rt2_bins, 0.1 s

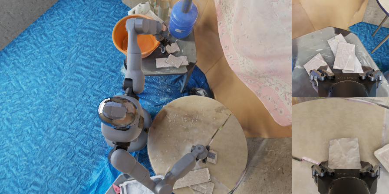R 664 -133 72, 50 -9 -86, -17 -98 0, 94. L 202 714 150, 49 -10 -87, -21 -98 0, 102. Camera 133 -81 1532, -4 23 -97, 98 18 0

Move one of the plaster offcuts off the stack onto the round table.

0 128 128 126 128 128 128 68 128 128 128 128 128 128 0
